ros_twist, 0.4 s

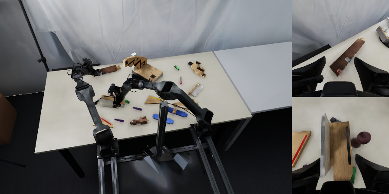R 317 207 40, 15 45 -88, 93 -36 -2, 88. L 640 333 62, 66 -51 -55, -61 -79 0, 81. Camera -560 166 1146, 62 -12 -78, -18 -98 0

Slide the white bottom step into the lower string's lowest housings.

right_twist: {linear: {x: 0.001, y: -0.001, z: -0.001}, angular: {x: 0.00, y: 0.00, z: 0.00}}
right_gripper: {position: 0.088}
left_twist: {linear: {x: 0.000, y: 0.000, z: 0.000}, angular: {x: 0.00, y: 0.00, z: 0.00}}
left_gripper: {position: 0.081}
